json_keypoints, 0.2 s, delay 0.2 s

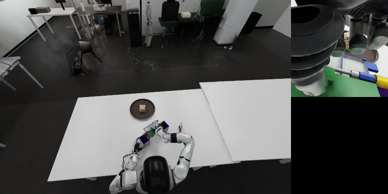R 345 -35 128, 10 -11 -99, -84 -54 -2, 24, tips -6 -82 130, -8 -119 131, 4 -79 86, 19 -84 84, 33 -87 74. L 264 68 60, 45 -80 -39, 87 50 -1, 69, tips -18 59 138, -20 143 131, -1 79 85, 14 83 83, 28 83 77. Camera -73 42 1062, 64 -2 -77, -6 -100 -2
{"right": {"points": [333.5, -21.4, 246.6, 363.5, -22.6, 128.3, 326.3, -46.5, 127.4], "thumb": [-6.3, -82.3, 130.3], "index": [-7.8, -119.3, 130.7], "middle": [3.8, -79.4, 85.9], "ring": [18.6, -83.6, 83.7], "little": [33.3, -87.4, 73.7]}, "left": {"points": [209.2, 164.1, 106.6, 302.4, 90.2, 59.2, 224.8, 45.8, 60.0], "thumb": [-18.1, 59.3, 137.8], "index": [-20.4, 143.3, 131.4], "middle": [-1.0, 79.2, 85.1], "ring": [13.9, 82.6, 83.2], "little": [28.3, 82.8, 76.7]}}

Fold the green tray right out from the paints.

{"right": {"points": [327.9, -25.8, 247.2, 358.8, -26.0, 130.0, 330.5, -44.1, 127.4], "thumb": [-5.8, -83.8, 129.7], "index": [-7.2, -115.1, 129.6], "middle": [3.8, -79.4, 86.0], "ring": [18.6, -83.6, 83.9]}, "left": {"points": [208.4, 164.6, 105.9, 283.7, 81.3, 57.4, 242.9, 57.6, 57.9], "thumb": [-18.3, 58.4, 137.8], "index": [-20.1, 142.5, 131.7]}}
